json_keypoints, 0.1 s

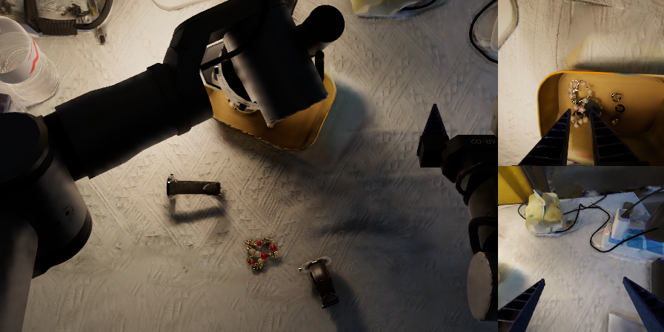R 439 -223 91, 81 11 -58, 14 -99 0, 103. L 440 72 34, 16 11 -98, -22 -96 -14, 27. Camera 184 28 1011, 16 2 -99, 14 -99 0
{"right": {"points": [342.0, -236.5, 160.4, 430.0, -161.7, 90.7, 447.3, -283.9, 90.7]}, "left": {"points": [420.4, 59.0, 151.5, 435.0, 49.5, 30.6, 445.3, 94.4, 37.2]}}

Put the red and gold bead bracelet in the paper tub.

{"left": {"points": [421.7, 59.5, 152.6, 436.2, 50.0, 31.6, 446.4, 95.0, 38.2]}}
